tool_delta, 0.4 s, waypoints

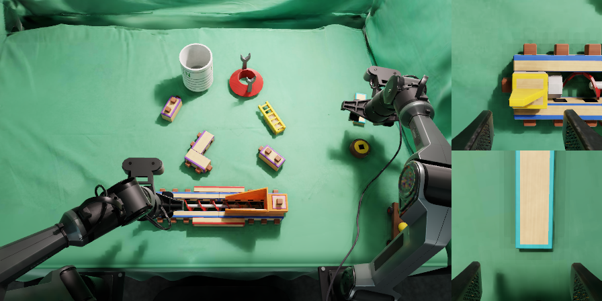R 379 791 425, 3 97 23, 98 2 -20, 58. L -151 754 182, 0 97 26, 100 0 0, 47. Camera 851, 1 92 38, 100 -1 0

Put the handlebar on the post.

R507505496499502499499 L500500500500500500501
